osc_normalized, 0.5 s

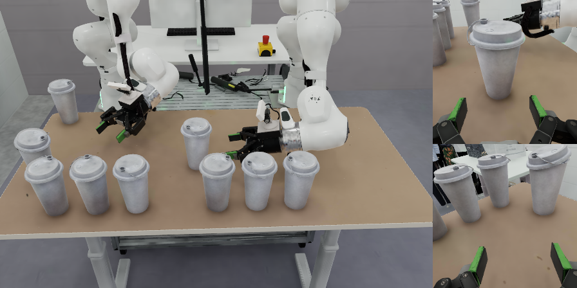R 525 -328 78, 79 -56 -26, -58 -81 -1, 81. L 598 40 77, -17 -95 -26, -98 18 0, 81. Camera 1487 -26 729, -81 3 -58, 4 100 0

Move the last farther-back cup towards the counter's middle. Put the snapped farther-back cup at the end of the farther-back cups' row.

[0.239, -0.603, 0.011, -0.005, -0.001, -0.261, -1.00, 0.000, 0.000, 0.000, 0.000, 0.000, 0.000, -0.99]
